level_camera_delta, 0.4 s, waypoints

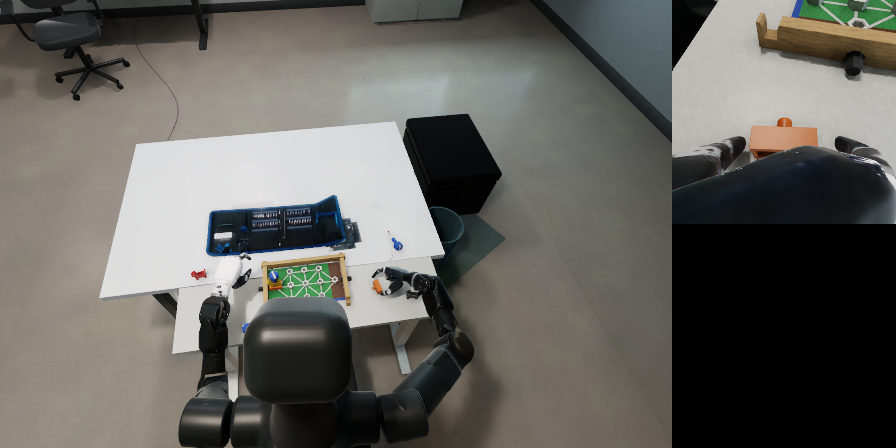R 180 1215 562, -72 64 -27, -36 0 93, 66, tips -34 75 169, -36 157 179, -33 94 115, -52 94 112, -70 99 108. L -280 1091 580, 47 66 58, -6 -63 77, 29, tips 3 90 164, 5 142 177, 14 99 111, 32 102 111, 50 107 111. Camera 1237, 1 82 57, 100 -2 0

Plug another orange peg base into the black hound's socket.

R501501501501500500470t500505500i500489501 L500500500500500500504t500501500i500500500l500500500
